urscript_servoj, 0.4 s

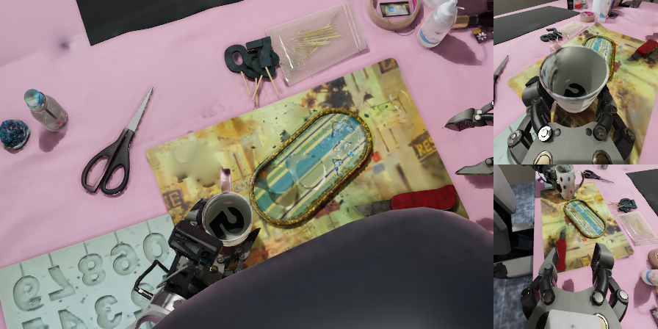R joints -26 -2 -14 -83 -76 -41 -57, 271 -354 126, 20 88 -44, 97 -23 -1, 65. L joints 56 -52 4 -93 47 23 23, 309 -11 55, 63 -73 -25, -76 -65 0, 81. Camera 183 12 1005, 20 -8 -98, -38 -93 0
servoj([-0.4542, -0.0410, -0.2500, -1.4427, -1.3277, -0.7225, -0.9972]) # right
rq_move(117) # right
servoj([0.9812, -0.9069, 0.0641, -1.6307, 0.8175, 0.4030, 0.4052]) # left
rq_move(83) # left

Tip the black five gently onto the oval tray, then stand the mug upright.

rq_move(118) # right
servoj([0.9818, -0.8456, 0.0237, -1.7546, 0.8486, 0.4175, 0.3261]) # left
rq_move(171) # left
